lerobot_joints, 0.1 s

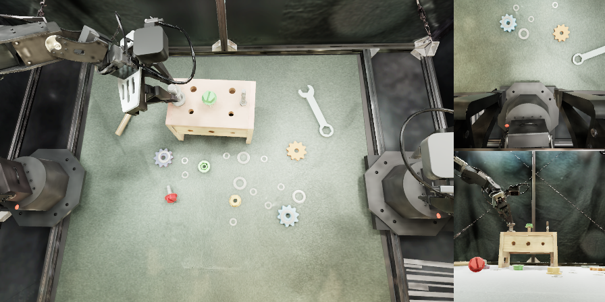R joints 2 -51 35 -2 96 4, 2 -336 258, 1 20 -98, 100 0 1, 58. L joints 34 -9 26 -21 42 40, 197 101 183, 9 -58 -81, 99 15 1, 30. Camera -58 -45 645, 25 5 -97, 2 -100 -5
{"right_j1.pos": 2.3, "right_j2.pos": -51.3, "right_j3.pos": 34.6, "right_j4.pos": -2.0, "right_j5.pos": 95.8, "right_j6.pos": 4.3, "right_grip.pos": 99, "left_j1.pos": 33.7, "left_j2.pos": -8.8, "left_j3.pos": 26.3, "left_j4.pos": -20.7, "left_j5.pos": 41.8, "left_j6.pos": 39.8, "left_grip.pos": 52}

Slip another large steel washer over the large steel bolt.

{"right_j1.pos": 2.3, "right_j2.pos": -51.3, "right_j3.pos": 34.6, "right_j4.pos": -2.0, "right_j5.pos": 95.8, "right_j6.pos": 4.3, "right_grip.pos": 99, "left_j1.pos": 32.5, "left_j2.pos": -7.1, "left_j3.pos": 24.0, "left_j4.pos": -17.1, "left_j5.pos": 44.2, "left_j6.pos": 36.6, "left_grip.pos": 34}
